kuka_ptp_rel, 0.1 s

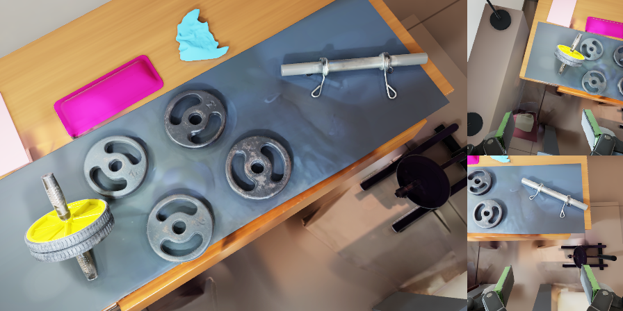R joints -3 -63 -9 -160 -3 126 -7, 350 -361 413, 50 3 -86, 1 -100 -2, 87. L joints 30 -45 -8 -127 -10 109 10, 396 422 566, 45 12 -88, 26 -97 0, 87. Camera 390 119 1005, 22 -14 -97, -53 -85 0

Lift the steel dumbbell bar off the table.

L: PTP_REL {A1 3.99, A2 0.95, A3 -5.05, A4 0.58, A5 -2.38, A6 0.17, A7 -2.72}
